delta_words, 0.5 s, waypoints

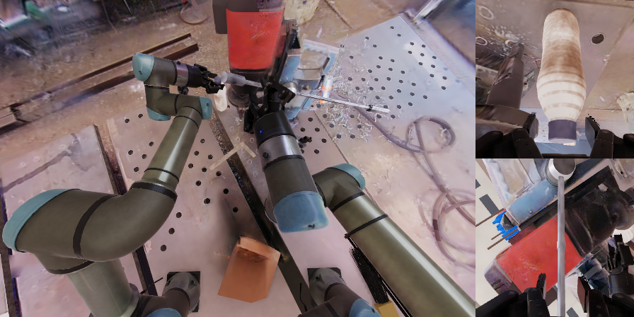R 55 331 262, -15 26 95, -57 77 -30, 40. L -81 579 502, 67 63 40, -51 0 86, 60. Camera 782, 1 97 25, 100 -1 0

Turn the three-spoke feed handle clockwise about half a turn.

R left 5 down 7 away 28 tipaway 0 close 26 L left 71 up 53 near 39 tipaway 0 open 27
